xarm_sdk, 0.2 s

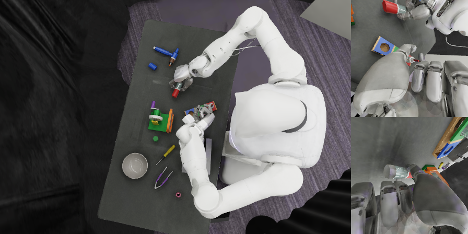R 444 -206 35, 9 33 -94, -96 28 0, 26, tips -50 -72 198, -49 -107 196, -28 -72 101, -7 -73 95, 13 -82 86. L 304 -97 136, 24 -91 -33, -95 -29 11, 18, tips -45 76 193, -45 102 192, -26 75 101, -7 77 96, 12 80 85. Camera 393 244 1402, 3 -20 -98, -99 -14 0
right.set_servo_cartesian([444.1, -206.5, 35.2, 179.9, 19.9, -106.1])
right.set_gripper_position(233)
right.move_thumb(-49.6, -71.9, 197.7)
right.move_index(-48.9, -107.3, 196.1)
right.move_middle(-28.0, -72.0, 101.2)
right.move_ring(-7.2, -72.9, 95.0)
right.move_little(13.4, -81.5, 86.3)
left.set_servo_cartesian([303.8, -96.5, 136.2, 161.2, -69.7, -55.1])
left.set_gripper_position(162)
left.move_thumb(-45.3, 76.0, 192.9)
left.move_index(-44.5, 102.2, 192.4)
left.move_middle(-25.8, 75.1, 101.0)
left.move_ring(-6.8, 77.5, 96.2)
left.move_little(12.5, 80.1, 85.5)

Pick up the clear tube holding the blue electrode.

right.set_servo_cartesian([444.1, -206.5, 53.5, 179.9, 19.9, -106.3])
right.set_gripper_position(127)
right.move_thumb(-49.9, -71.3, 197.9)
left.set_servo_cartesian([303.6, -96.7, 136.2, 161.1, -69.8, -55.1])
left.set_gripper_position(177)
left.move_thumb(-45.0, 76.8, 192.6)
left.move_index(-44.4, 101.7, 192.2)
left.move_middle(-25.8, 75.1, 101.1)
